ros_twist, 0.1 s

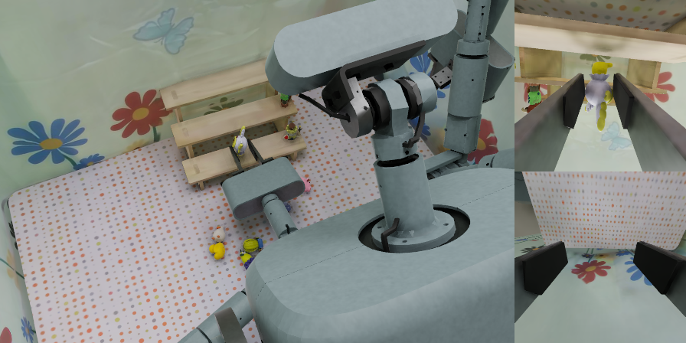R 400 -407 250, -3 -2 -100, 100 5 -4, 88. L 545 -10 100, 96 -1 -27, -1 100 -10, 36. Camera -35 187 1004, 48 -20 -85, -37 -93 0

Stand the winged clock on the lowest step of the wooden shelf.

right_twist: {linear: {x: 0.000, y: 0.000, z: 0.000}, angular: {x: 0.00, y: 0.00, z: 0.00}}
right_gripper: {position: 0.088}
left_twist: {linear: {x: -0.004, y: 0.004, z: -0.001}, angular: {x: 0.00, y: 0.00, z: 0.00}}
left_gripper: {position: 0.025}
